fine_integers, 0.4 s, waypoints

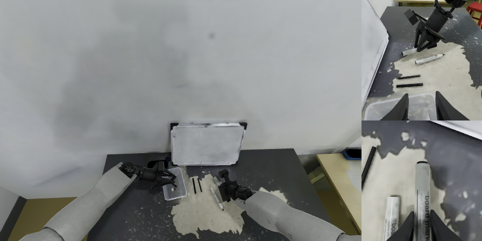R 517 -165 45, 52 27 -81, 44 -90 -2, 18. L 496 93 195, 3 -91 -41, -100 -5 2, 30. Base. Camera 161 62 1001, 65 0 -76, 1 -100 2
51735,-16495,4550,-27762,-6329,-8900,1800,49566,9285,19529,15573,-14636,9891,3010,0,0,0

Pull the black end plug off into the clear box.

50718,-15006,7050,-25630,-9097,-8988,0,49577,8285,19329,15600,-14641,9889,3128,-8,-1,12
